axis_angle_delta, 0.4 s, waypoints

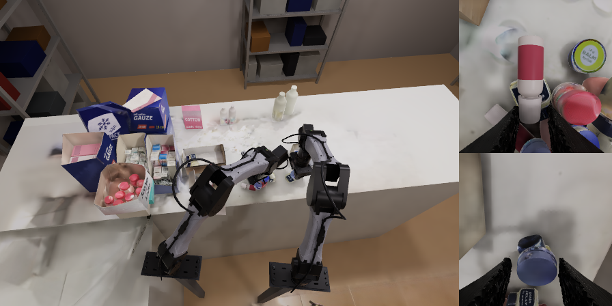R 403 -239 47, 0 1 -100, -97 -24 0, 51. L 374 -48 43, 32 21 -92, 56 -83 1, 32. Camera -150 14 967, 57 4 -82, 8 -100 1

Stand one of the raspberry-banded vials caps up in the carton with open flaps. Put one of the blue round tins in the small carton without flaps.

right position: 0.0 0.0 0.0; rotation: -0.74 0.67 -0.01 0.1; gripper: 2.9
left gripper: 0.9
